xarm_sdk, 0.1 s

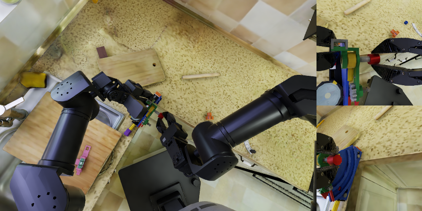R 402 -56 133, 63 -7 -78, -47 76 -45, 22. L 490 -40 112, -22 -59 -78, -48 76 -45, 6. Camera 363 79 799, 13 -20 -97, -36 -92 14
right.set_servo_cartesian([402.4, -56.0, 132.6, -150.1, 26.4, -133.8])
right.set_gripper_position(200)
left.set_servo_cartesian([489.8, -40.0, 111.9, -150.1, -26.6, -162.1])
left.set_gripper_position(55)

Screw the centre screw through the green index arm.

right.set_servo_cartesian([407.2, -53.2, 133.5, -150.2, 26.8, -133.8])
right.set_gripper_position(0)
left.set_servo_cartesian([489.2, -40.5, 112.1, -150.1, -26.6, -162.3])
left.set_gripper_position(0)
